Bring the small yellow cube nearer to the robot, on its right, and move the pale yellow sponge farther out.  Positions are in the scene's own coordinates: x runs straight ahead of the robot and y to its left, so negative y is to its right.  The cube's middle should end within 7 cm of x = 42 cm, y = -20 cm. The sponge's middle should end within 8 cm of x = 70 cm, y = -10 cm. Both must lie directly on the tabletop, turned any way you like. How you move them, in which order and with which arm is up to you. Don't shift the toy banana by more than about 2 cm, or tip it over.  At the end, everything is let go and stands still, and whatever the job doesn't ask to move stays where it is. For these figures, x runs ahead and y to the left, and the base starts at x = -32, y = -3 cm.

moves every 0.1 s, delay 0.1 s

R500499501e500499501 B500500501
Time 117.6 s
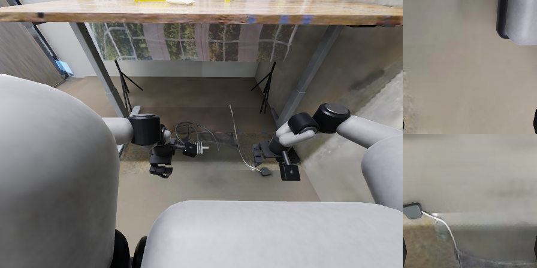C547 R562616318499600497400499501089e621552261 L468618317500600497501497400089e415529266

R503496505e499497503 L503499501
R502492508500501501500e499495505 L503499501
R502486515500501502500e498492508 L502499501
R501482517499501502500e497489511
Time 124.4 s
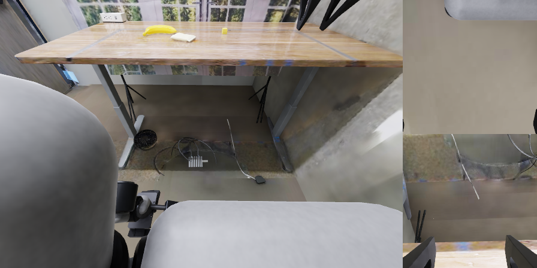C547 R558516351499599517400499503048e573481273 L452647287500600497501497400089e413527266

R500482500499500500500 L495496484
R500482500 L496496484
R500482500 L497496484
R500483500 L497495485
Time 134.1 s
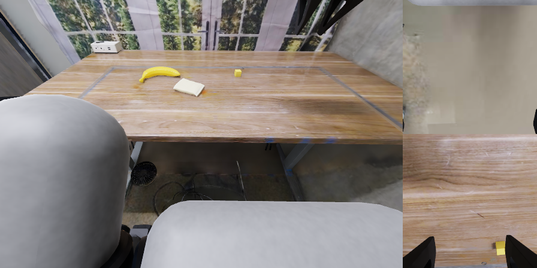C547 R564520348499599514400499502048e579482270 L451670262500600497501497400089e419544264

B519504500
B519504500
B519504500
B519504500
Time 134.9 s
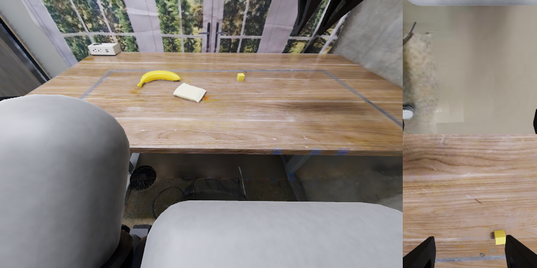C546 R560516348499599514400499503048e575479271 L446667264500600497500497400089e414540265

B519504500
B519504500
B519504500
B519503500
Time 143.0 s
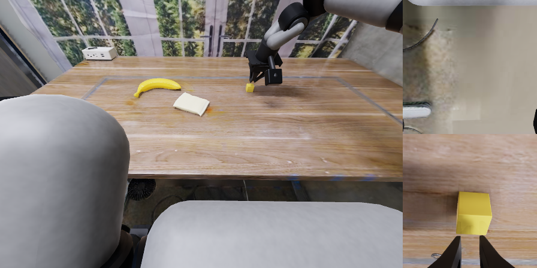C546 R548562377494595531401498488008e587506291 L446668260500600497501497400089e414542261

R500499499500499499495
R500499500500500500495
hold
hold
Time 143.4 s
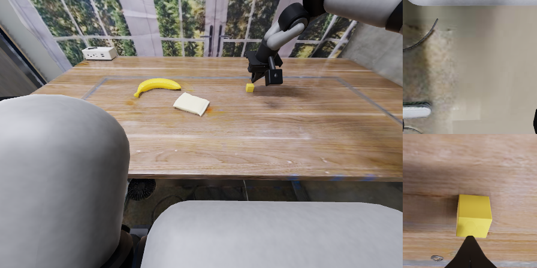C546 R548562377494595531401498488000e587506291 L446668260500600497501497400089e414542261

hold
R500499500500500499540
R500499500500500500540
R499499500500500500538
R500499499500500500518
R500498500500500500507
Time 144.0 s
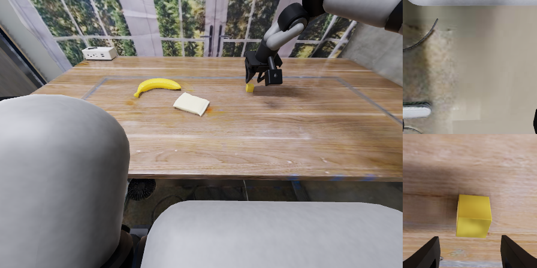C546 R548562377495595531401499488047e587506291 L446668260500600497501497400089e414542261

R501499500
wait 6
R499505501500502500500e501501500
R498516502500507500500e502503499
R499526502500511500500e504504499
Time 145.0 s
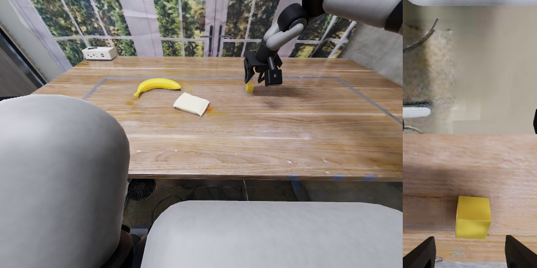C546 R547564377496595531400499491048e587506291 L446668260500600497501497400089e414542261

R500524499500510500500e504504498
R503511500500505500500e503502499
R503501501
R502499501
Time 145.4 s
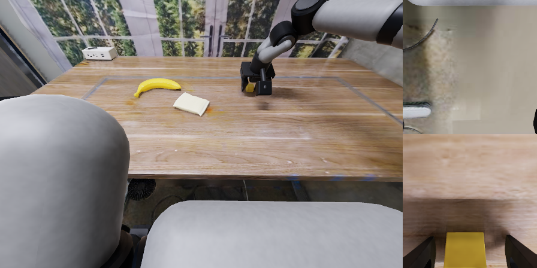C546 R546570376498595531400498498048e588508291 L446668260500600497501497400089e414542261

hold
R502499502
R501499501
R501500501
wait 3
R500500500500501500495
R500500500500501500495
R501499501500501500490
R500499500500500500490
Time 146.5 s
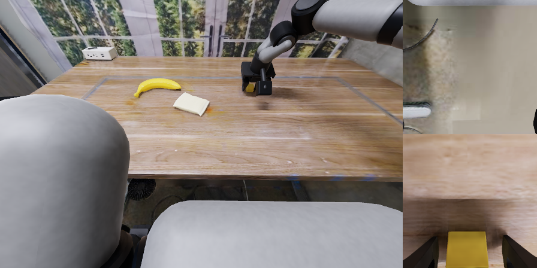C546 R547570377498595531400499499041e588508291 L446668260500600497501497400089e414542261

R499499500500500500490
R499499500500500500490
R499499500500500500490
R499499500500500500490
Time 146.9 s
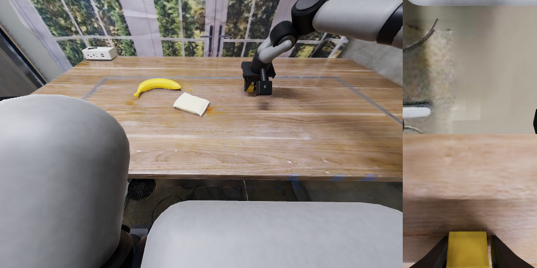C546 R547570376499595531400499499024e588508291 L446668260500600497501497400089e414542261

R499499500500500500490
R500499500500500500490
R500499500500500500495
R500499500500500500495
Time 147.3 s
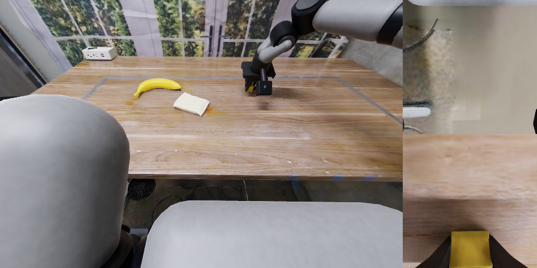C546 R547570376499595531400499499023e588508291 L446668260500600497501497400089e414542261

R499499500500500500495
R500499500500500500505
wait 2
R502490495e503494495
R505473485e507483485
R509467482e508479480
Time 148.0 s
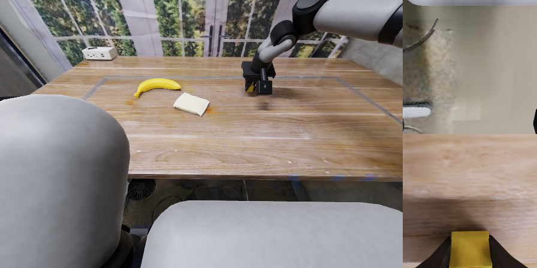C546 R547568374498595530400498500023e589506290 L446668260500600497501497400089e414542261

R506477490e505486487
R503492497
R501503497
R500503497
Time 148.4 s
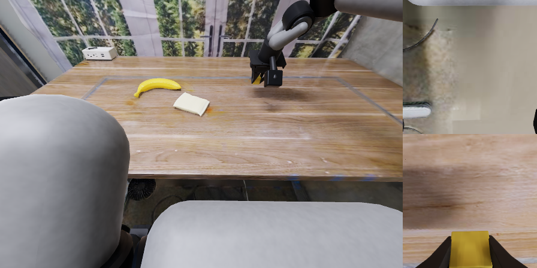C546 R549561372499595532400498501023e590502286 L446668260500600497501497400089e414542261

R500502498
R500502498
R500501498
hold
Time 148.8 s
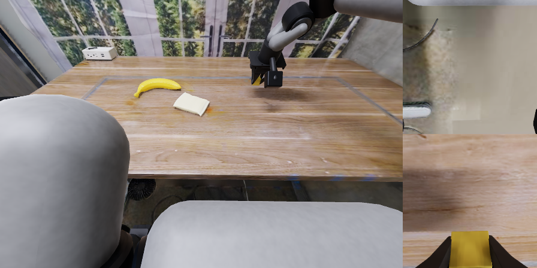C546 R549561372499595531400498501023e590502286 L446668260500600497501497400089e414542261

hold
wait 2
R502499498e502499498
R508498494501501499500e507497492
R516498487501503498500e514494484
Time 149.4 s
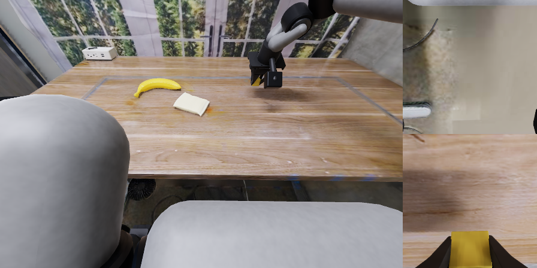C546 R549562370499595531400499499023e592502284 L446668260500600497501497400089e414542261

R527497480502506497500e520492474
R530494474503507498500e524490466
R530494466503508498500e525490459
R531497460502509499500e524491453
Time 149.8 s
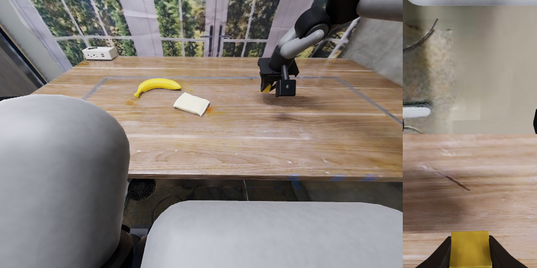C546 R558562358505595532400503506023e599499272 L446668260500600497501497400089e414542261

R527499454501510500500e522493449
R522499452501510500500e519495447
R515500450501509501500e515497446
R510501453501509502500e511499448
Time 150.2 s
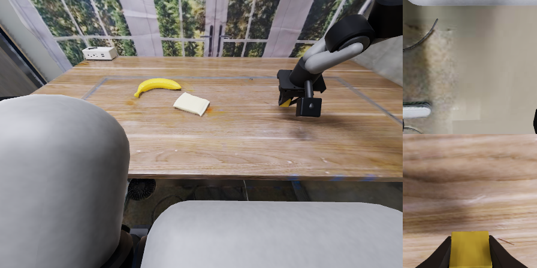C546 R566564338508595530401503516023e607498253 L446668260500600497501497400089e414542261

R506501457501509503500e507500453
R501500464501508503500e504501460
R499499474501506503500e502502470
R500497486501504502500e500501482
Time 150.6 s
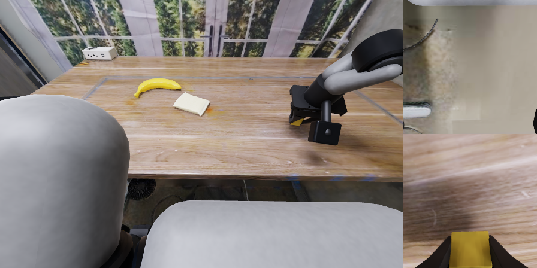C546 R565565322507595529403499524023e609498238 L446668260500600497501497400089e414542261

R502498496501503501500e500500492
R502497501
R501498502
R501498502
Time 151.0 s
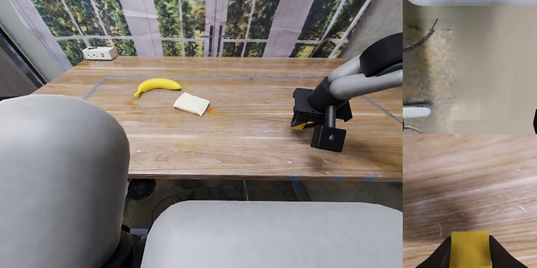C546 R566565320506595529403499526023e609498235 L446668260500600497501497400089e414542261

R501498503
R501497503
R501498502
R501499501
hold
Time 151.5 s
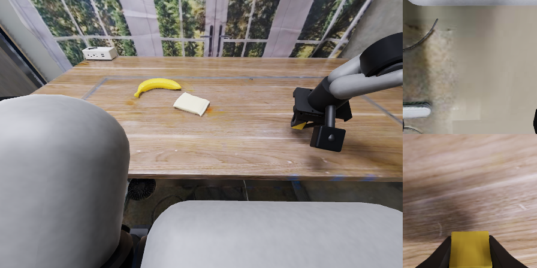C546 R566565321507595530404498527023e609498235 L446668260500600497501497400089e414542261

R502505498e500500499
R503515494e501502496
R502519491e501503495
R499511495e501501497
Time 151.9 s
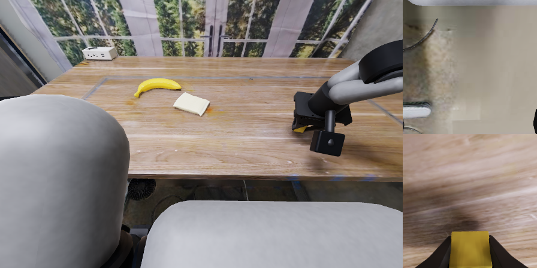C546 R567569318508595529404500528023e609499234 L446668260500600497501497400089e414542261

R498502499
R498499501
R498499501
R498499501
R498499501
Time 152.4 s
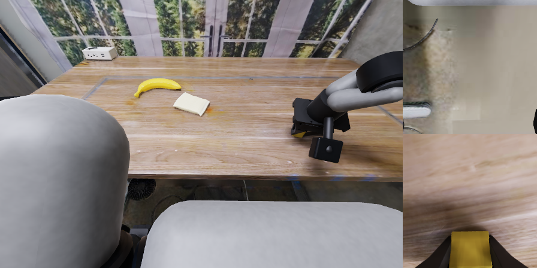C546 R567570318508595529404499528023e610499233 L446668260500600497501497400089e414542261

hold
hold
R500499500500500500527
R500499500500500500527
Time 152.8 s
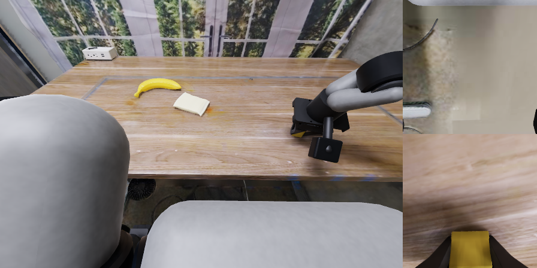C546 R567570318507595529404499527031e610499233 L446668260500600497501497400089e414542261

R500500500500500500517
hold
hold
hold
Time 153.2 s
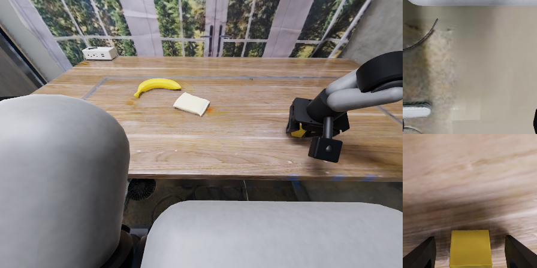C546 R567570318507595529404499528048e609499232 L446668260500600497501497400089e414542261

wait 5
R498487498e499498497
R496464495e497495490
R495455493e496494488
R499472496e498496492
R503493498
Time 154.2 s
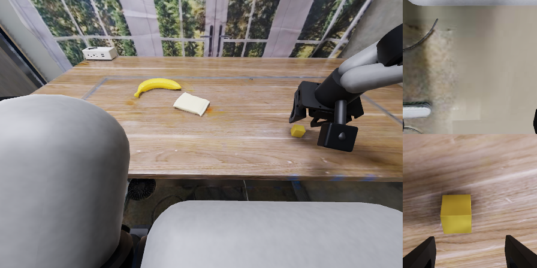C546 R564557317506595532404497527048e609498230 L446668260500600497501497400089e414542261

R503502497
R502500497
R502500497
R502500497
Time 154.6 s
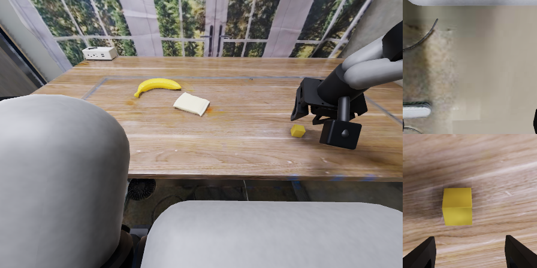C546 R564558317507595531404498527048e609498230 L446668260500600497501497400089e414542261

hold
hold
hold
hold
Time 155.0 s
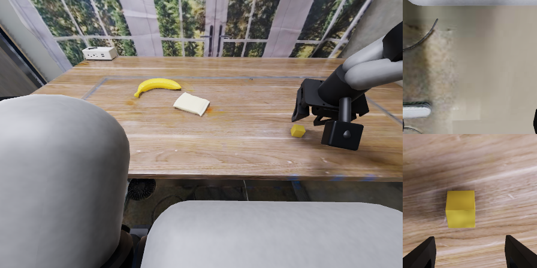C546 R565558316507595530404498527048e608497231 L446668260500600497501497400089e414542261

R499499502e500499503
R495499508e500497511
R488497516e499495521
R478496523501501500500e498493532
R470494529501502501500e495492541
R462495532e490491548
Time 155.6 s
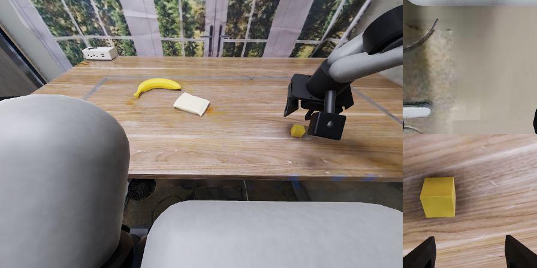C546 R558557324507595530404498529048e607496241 L446668260500600497501497400089e414542261

R454497533500502501500e485491554
R444497531499502501500e478492557
R437498528499501501500e472493558
R433501523498502501500e466495556
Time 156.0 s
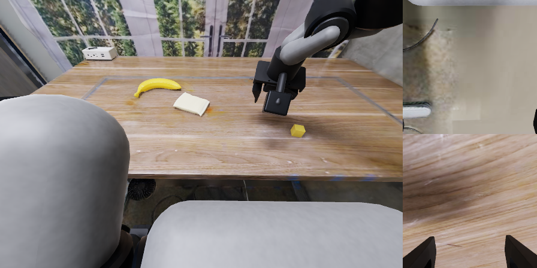C546 R539556337507596528406497533048e600493261 L446668260500600497501497400089e414542261

R428503515497502502500e460497553
R426505508496501501500e456499548
R427507501496501501500e454500542
R430508494496502501500e454502535
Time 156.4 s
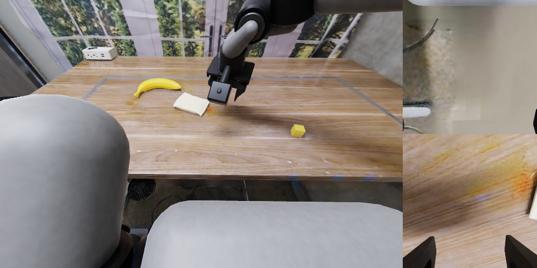C546 R512558342506597523407497538048e585493280 L446668260500600497501497400089e414542261

R436508489495502500500e455503529
R444507487496501500500e459503522
R454507486497501500500e466503516
R466505487497501500500e474503510
